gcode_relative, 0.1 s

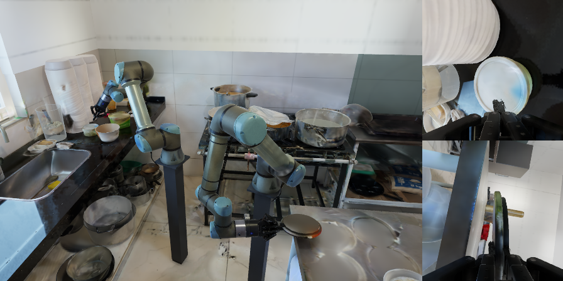R -257 -467 48, 51 -86 2, 13 10 99, 11. L 72 1052 161, -40 41 -82, 55 -61 -57, 0. Camera -1238 -620 947, 79 42 -45, 46 -89 0

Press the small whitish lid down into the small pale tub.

T1 G91 G1 X-1.9 Y25.6 Z8.8 A-3.9 B5.8 C0.8 S0.0
T2 G91 G1 X5.9 Y-25.0 Z10.4 A-0.3 B0.4 C2.0 S40.3
